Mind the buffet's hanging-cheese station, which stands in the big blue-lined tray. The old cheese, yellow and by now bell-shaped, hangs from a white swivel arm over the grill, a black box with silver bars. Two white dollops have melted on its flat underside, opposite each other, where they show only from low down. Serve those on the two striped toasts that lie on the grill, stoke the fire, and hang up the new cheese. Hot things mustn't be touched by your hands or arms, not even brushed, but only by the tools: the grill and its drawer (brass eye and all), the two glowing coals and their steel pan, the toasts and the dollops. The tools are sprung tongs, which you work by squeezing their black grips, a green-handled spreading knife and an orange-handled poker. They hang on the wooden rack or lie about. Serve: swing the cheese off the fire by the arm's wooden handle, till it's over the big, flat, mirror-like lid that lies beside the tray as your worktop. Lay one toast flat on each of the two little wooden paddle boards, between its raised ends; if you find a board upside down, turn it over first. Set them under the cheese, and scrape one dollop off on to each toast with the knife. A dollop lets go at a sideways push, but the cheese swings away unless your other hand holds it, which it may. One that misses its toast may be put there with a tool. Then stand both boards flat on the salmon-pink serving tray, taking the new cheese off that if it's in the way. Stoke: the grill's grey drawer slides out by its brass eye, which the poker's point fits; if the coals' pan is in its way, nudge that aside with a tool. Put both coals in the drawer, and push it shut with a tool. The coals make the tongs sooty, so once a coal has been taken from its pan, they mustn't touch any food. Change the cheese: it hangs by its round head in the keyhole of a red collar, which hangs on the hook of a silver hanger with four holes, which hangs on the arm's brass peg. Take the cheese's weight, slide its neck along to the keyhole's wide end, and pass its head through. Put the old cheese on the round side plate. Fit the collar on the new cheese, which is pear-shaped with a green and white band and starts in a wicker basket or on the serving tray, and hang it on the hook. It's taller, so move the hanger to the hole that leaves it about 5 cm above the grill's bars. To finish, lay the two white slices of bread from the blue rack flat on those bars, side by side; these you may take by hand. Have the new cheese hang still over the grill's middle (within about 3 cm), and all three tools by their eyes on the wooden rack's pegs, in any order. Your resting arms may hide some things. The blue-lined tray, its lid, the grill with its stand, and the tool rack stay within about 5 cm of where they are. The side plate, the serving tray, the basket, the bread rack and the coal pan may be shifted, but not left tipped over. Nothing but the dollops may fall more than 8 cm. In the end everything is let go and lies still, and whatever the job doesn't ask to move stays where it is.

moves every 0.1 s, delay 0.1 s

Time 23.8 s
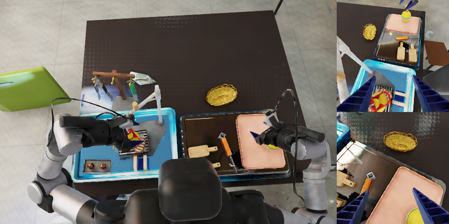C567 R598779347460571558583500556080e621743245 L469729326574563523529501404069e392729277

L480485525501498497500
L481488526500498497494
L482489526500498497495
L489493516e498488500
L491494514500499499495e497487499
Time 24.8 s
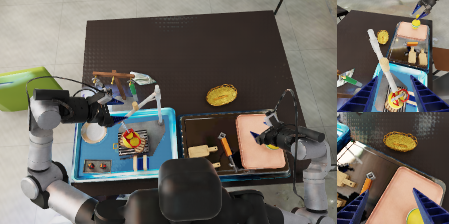C567 R598779347460571558583500556080e621743245 L457720344578557526532500405059e391719279

L495498507500500499500e497490496
L495498506
L496499505
L496498505501499500500
L496498505
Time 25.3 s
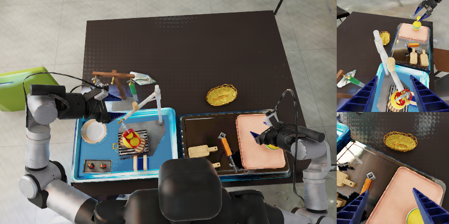C567 R598779347460571558583500556080e621743245 L455719347578557527532500405059e391716280

L496498505
L498499503
Le498496497
Le498496496
hold
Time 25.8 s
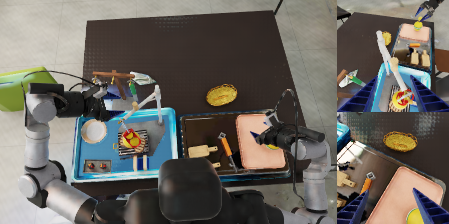C567 R598779347460571558583500556080e621743245 L454718349578556527533500406059e391716280

hold
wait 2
L508507503500500499494
L516514505500500499494
L521522505499501500488
L523522506499501500491
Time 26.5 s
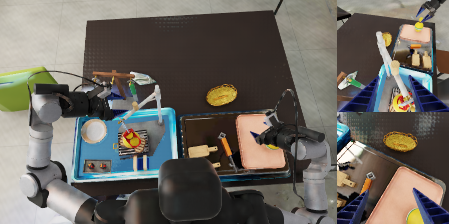C567 R598779347460571558583500556080e621743245 L459723351579555528533501405050e392718281

L522521506499500500491
L521519505500500500495
L512512502500500500487
L504505500499500500487
L500502500499500500487
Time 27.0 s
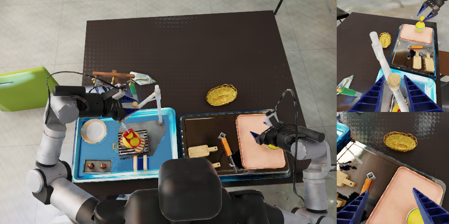C567 R598779347460571558583500556080e621743245 L467729353579555527533500406030e394722283

L500501500500500500487
L500501500500500500487
L500501500500500500488
L500501500500500500488
L500501500500500500494
